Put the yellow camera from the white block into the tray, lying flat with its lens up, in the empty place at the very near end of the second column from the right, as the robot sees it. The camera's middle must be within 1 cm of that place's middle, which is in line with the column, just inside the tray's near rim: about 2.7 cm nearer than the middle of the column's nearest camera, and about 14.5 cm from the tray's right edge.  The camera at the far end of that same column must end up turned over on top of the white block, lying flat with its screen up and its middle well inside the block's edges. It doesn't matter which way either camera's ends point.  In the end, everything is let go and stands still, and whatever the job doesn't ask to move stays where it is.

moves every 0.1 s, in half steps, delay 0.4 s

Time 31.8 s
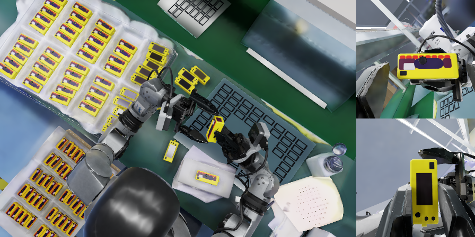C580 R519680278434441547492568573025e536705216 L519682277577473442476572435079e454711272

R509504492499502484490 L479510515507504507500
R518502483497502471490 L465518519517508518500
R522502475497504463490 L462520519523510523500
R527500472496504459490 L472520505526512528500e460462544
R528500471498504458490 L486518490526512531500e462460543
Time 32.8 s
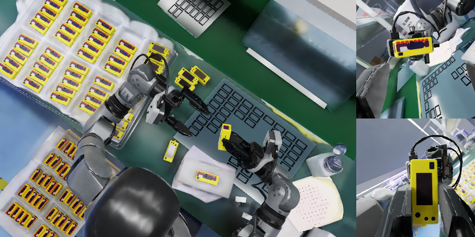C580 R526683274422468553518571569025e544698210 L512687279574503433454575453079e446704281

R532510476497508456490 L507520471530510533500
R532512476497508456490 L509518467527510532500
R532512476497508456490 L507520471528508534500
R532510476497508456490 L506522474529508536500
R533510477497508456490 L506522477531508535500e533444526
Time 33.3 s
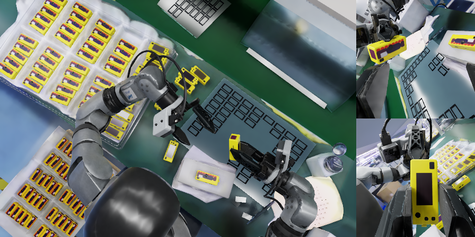C580 R532685268418497557542564564025e550690203 L514690272562536430433570476079e445695288

R533510477497508456490 L506522477531508535500e539438524
R533510477498508455490 L505524475529508536500
R535510476497508453490e501458463 L508522473527508535500
R536510478497508453490e500458464 L509522477528508534500
R535508481498508455490 L509522484530506533500e562442499
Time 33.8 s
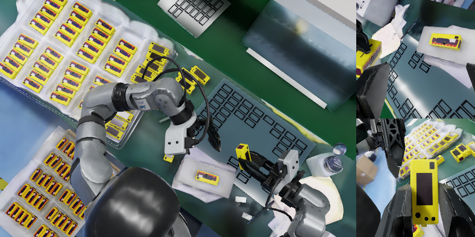C580 R538689263424526560564550559025e553683197 L515693265543565437416554498079e452685293

R532506480498508458490 L510522486530504533500e560436493
R536504482498508455490 L509524489527502532500
R533502485499508460490 L511522488522502529500
R531500489501506466490 L509514496517500522500
R524496493501506477490 L511504502512498511500e524464489
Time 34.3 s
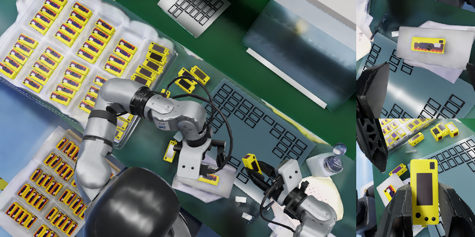C580 R543693257439550561578530554025e552676190 L516697258518586452406530518079e465674295

R523496494502506482490 L512502504510498508500e516460489
R523496494500506483490 L512500499507500507500
R523498494501506480490 L512502497506500508500
R523496494501506480490 L514500495507500507500
R522498493499506481490 L513496498509500506500e521466481
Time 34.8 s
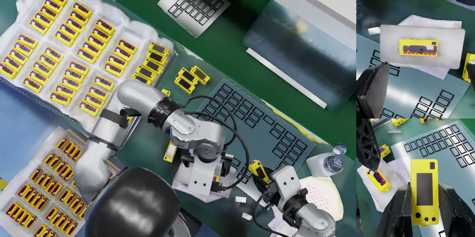C580 R547695254453564561585513552025e551673185 L516702254500594466404509526079e475666292

R523496494499506481490 L513496498509500506500e520460479
R521496495501504484490 L512496499505498504500
R518494498502504489490 L511498498
R516494499503504493490 L512492499
R513494501501504494490 L513490501
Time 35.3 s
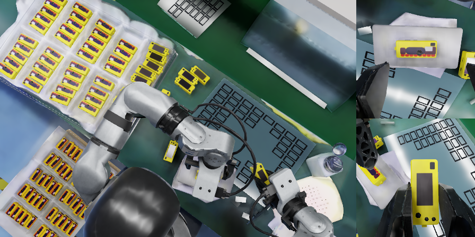C580 R549696252460569561586505550025e550672184 L517703253491596473404499529079e480660289

R513494501501504494490 L513488501
R513494501 L513488501
R512494499 L512490499
R509496499 L509494499
R504498499 L504496499
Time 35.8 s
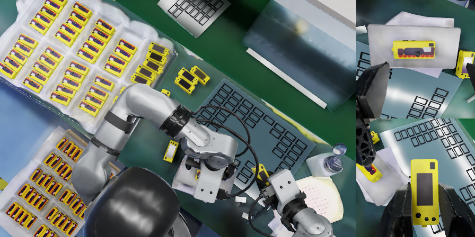C580 R550696252463570561586502550025e550671183 L517704253488596475404496529079e481657288

hold
hold
hold
hold
L501508497
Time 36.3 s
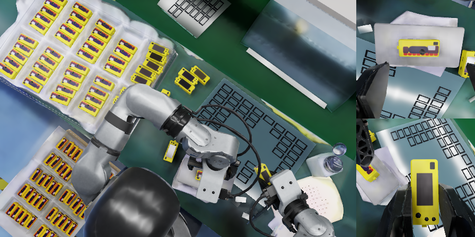C580 R551695252465571562587500549025e550671183 L518703253490596474404498528079e481657287

L502516496
L505536489
L505548489
L504544492e512506492
L501538494e508502494
L499532496
L497530492
L495526493
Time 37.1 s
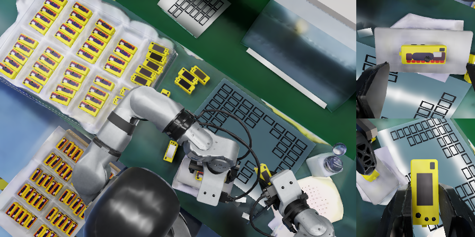C580 R551695252466571562587500549025e550671183 L519708251491596474404498529079e483659287

L496522498
L496520498
L495520496
L497518495
L496516498
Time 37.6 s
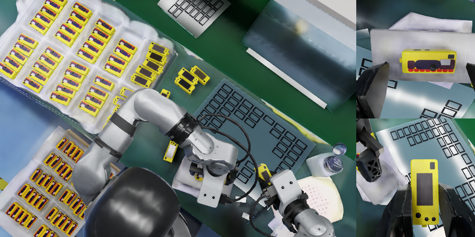C580 R551695252466571562587500549025e550671183 L520713250491596474404498528079e484660286

L496514498
L496512498
L496510498
L497508499
L496508501
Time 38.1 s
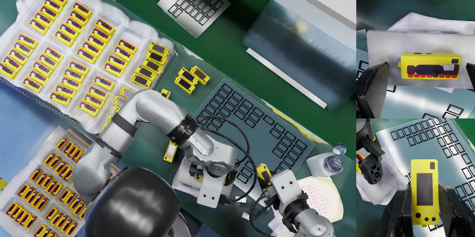C580 R551695252466571562587500549025e550671183 L520716249491596474404498528079e485662286

L497506499501500502466
L497504499501500502466
L498502501500498500479
L498502501500498500487
L500502500500498500487
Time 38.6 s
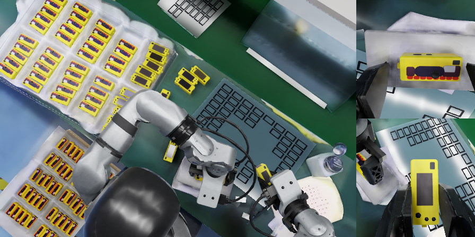C580 R551695252466571562587500549025e550671183 L520717249491596474404498528073e485662286

L500502500500500500487
hold
hold
hold
hold
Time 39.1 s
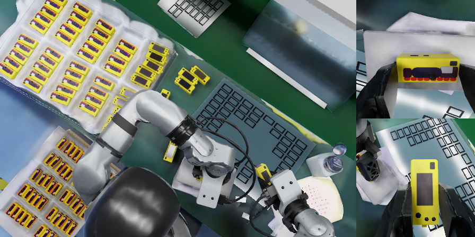C580 R551695252466571562587500549025e550671183 L519717249491596474404498527060e484662286

L498488501500496500490
L499476503500494500490
L503464508496480498490
L510454510492468491490
L511464512491462487490
L514474510490460482490
L515482511489458484490
L514486510486458483490
L513486513488458482490
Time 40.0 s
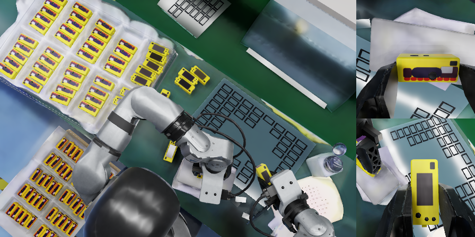C580 R551695252466571562587500549025e550671183 L520713251497596472401501513060e482661288

L516486513488458482490
L515486514488458482490
L515484514486458483490
L513484515486460483490
L515482514486460483490e483544507
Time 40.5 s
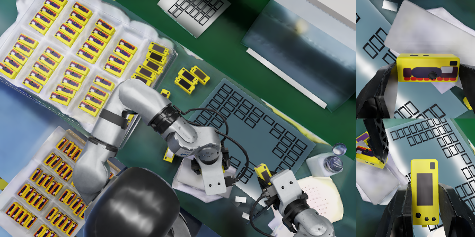C580 R551695252466571562587500549025e550671183 L522711255518592466403512480060e476663292

L514482517485460481490e483550504
L515480519485460481490
L515478519486460480490
L514480520485460481490
L509482520485460481490
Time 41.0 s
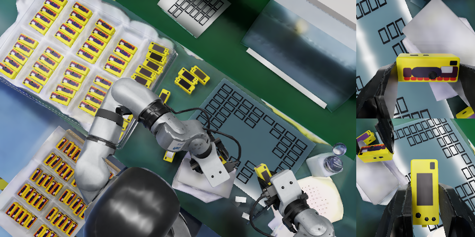C580 R551695252466571562587500549025e550671183 L523711258538586466416517449060e471670294

L509480520484460480490e482538495
L507478522483460482490e479532495
L505480518479464483490
L502482518478464481490
L499482520478464481490
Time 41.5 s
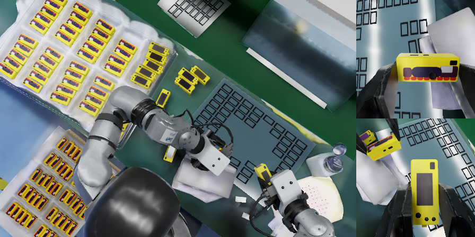C580 R551695252466571562587500549025e550671183 L525710262558576472439518423060e467683293

L496480519478464481490
L495480518476466480490e448512499
L490480521474466479490e437508500
L486480519473468478490
L478482517469472480490
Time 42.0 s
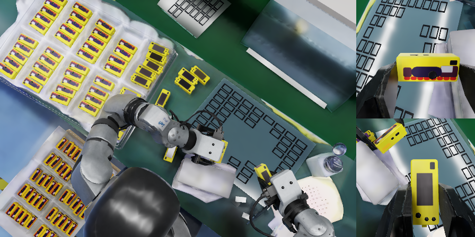C580 R551695252466571562587500549025e550671183 L525709267573566482467511406060e461692290

L473474528471470479490
L458476534469472480490
L447476536468474481490
L463476528480484485490
L462476526485490489490
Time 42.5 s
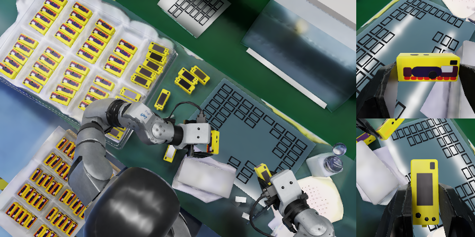C580 R551695252466571562587500549025e550671183 L520708273583555492495493400060e447697287

L453484530487490495490
L435494540484486499490
L463486523491492494490
L460490527497492499490
L452496533502488506490
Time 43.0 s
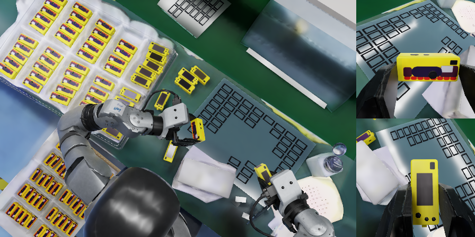C580 R551695252466571562587500549025e550671183 L510708280587549498512475404060e431697280

L435508542501484512490
L459500528503490505490
R492504498500494500490 L455502526506488508490
R484506499499490498490 L442508525505486514490
R477508499499486498490 L428516525502482521490
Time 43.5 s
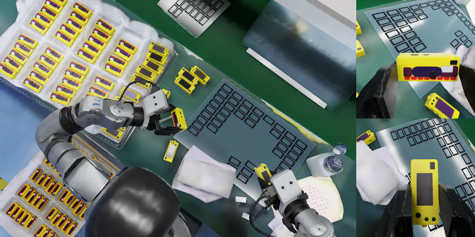C580 R551695252466571562587500549025e550671183 L497709287585552504523469408060e420693274

R464512498495478496490 L425512522502482521490
R456514499495470493490 L425512518499482523490
R452518497495468493490 L427510514498482521490
R449520496495466493490 L430510507492482520490
R446520496494464495490 L423512504490480521490
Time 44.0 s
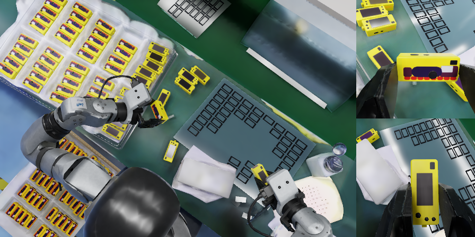C580 R549696252463571559585500553025e550671183 L484713293577562515538473412060e414690268

R451518495494468495490 L433512502491482518490e476462473
R451522492492468496490 L432512500492482520490e476454473
R449524493493468493490 L431510499490482521490
R455522494494470495490 L443502502493484515490
R456526492493474497490 L440506500491482518490
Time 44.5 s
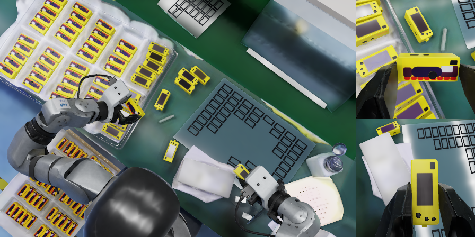C580 R539699252454575547569497572025e551670186 L466717295561576522556478420060e409685261

R456530492493474497490 L429512495489480522490e488456479
R461526493495476496490 L438512494489482520490e489452481
R467530494495480496490 L441508499494482519490
R469532494494482499490 L446504506497482517490
R472530495496484498490 L441508499494482519490
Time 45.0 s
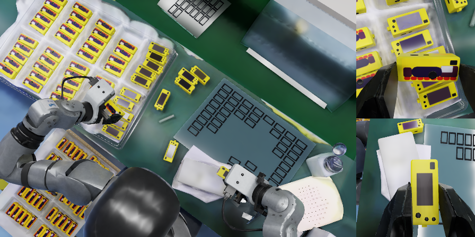C580 R529703251448579534552497585025e553671190 L451719295545586524570483430060e406678256

R482520495496490498490 L462506497496488512490e496468491
R485516496499490498490 L468506495497490509490e497466492
R484514499499492498490 L474504501498492508490
R484514499499490498490 L479502505500492507490
R484512499499492498490 L477502501498492508490
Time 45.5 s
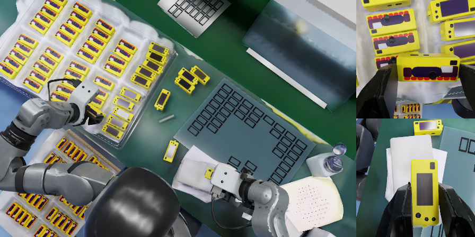C580 R522708250446581524540499592025e555674194 L438722294527593523581491442060e404671253

R489512498500494500490 L478502500497492507490
R489510498500494500490 L483502497498494504490
R490508500 L485502496498496504490
R489508498 L486502497498496504490e502480499
R490506500500494500490 L486502497496496505490e501478502
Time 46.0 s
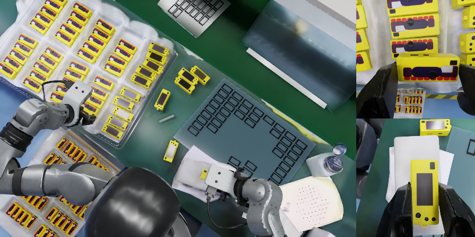C580 R520711250446582521535499594025e555675196 L432723293519595523585496447060e404667252

R492506498 L489500502
R492504498 L495498503501498502490
R494504499 L496500501
R494502499
R494502499e502494503
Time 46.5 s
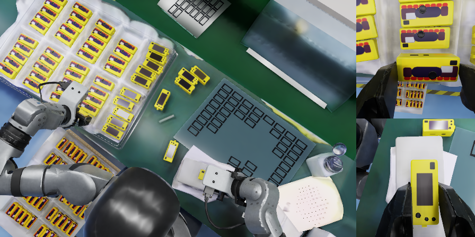C580 R519712250446582520533499594025e555676197 L429724292515596522587498450060e404665251

R494502499e501492502
R494500499
R493500497
hold
hold
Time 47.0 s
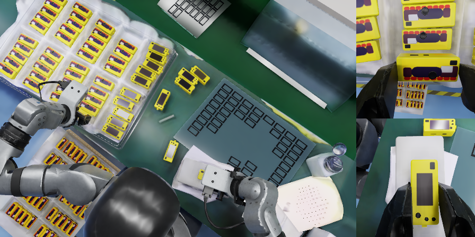C580 R519713250446582519532499595025e555676197 L428724293514596522587499450060e404665251

hold
hold
hold
hold
R503502501 L502504499500498500490
